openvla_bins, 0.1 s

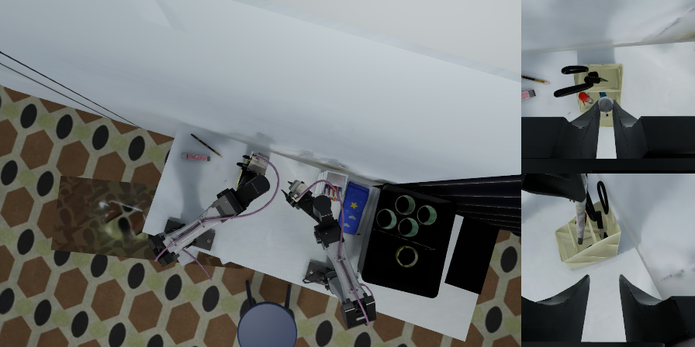R 95 50 1258, -70 -58 41, 65 -76 5, 35. L -19 -4 1246, 27 -60 75, 92 38 -3, 14. Camera 1471, -1 -6 -100

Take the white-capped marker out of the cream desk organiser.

128 128 128 128 128 128 99 128 128 128 128 127 128 24
